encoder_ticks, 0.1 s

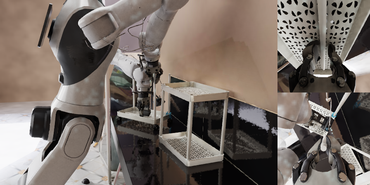R joints -140 65 142 -125 30 24 21, 336 25 269, 29 47 -83, 85 -53 0, 10. L joints 26 -51 1 -102 29 9 -71, 318 146 48, 1 -1 -100, -84 -54 0, 22. Camera -169 -1154 448, 33 93 -19, 94 -33 0
458,2790,3666,625,2393,2327,2285,10,2346,1465,2062,892,2376,2150,1237,22

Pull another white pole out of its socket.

489,2773,3687,615,2406,2321,2302,0,2339,1464,2068,896,2369,2149,1234,22
